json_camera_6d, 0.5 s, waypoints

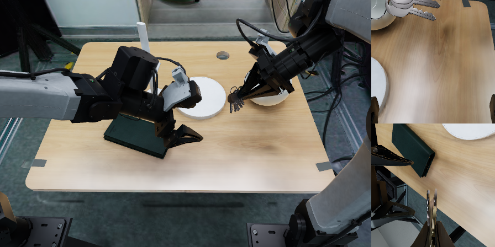R 133 -68 504, -69 48 53, 70 29 65, 6. L 19 -8 526, 82 23 52, 14 80 -58, 98. Camera 556, -2 -56 -83
{"right": {"position": [0.133, -0.068, 0.504], "rotation": [-0.155, -0.824, 0.544, 0.704, 0.294, 0.646], "gripper": 0.006}, "left": {"position": [0.019, -0.008, 0.526], "rotation": [0.549, -0.548, -0.631, 0.136, 0.803, -0.580], "gripper": 0.098}}

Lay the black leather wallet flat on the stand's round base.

{"right": {"position": [0.175, -0.138, 0.543], "rotation": [-0.148, -0.808, 0.570, 0.969, -0.003, 0.248], "gripper": 0.000}, "left": {"position": [-0.121, -0.004, 0.571], "rotation": [0.827, -0.098, -0.553, -0.250, 0.818, -0.518], "gripper": 0.098}}
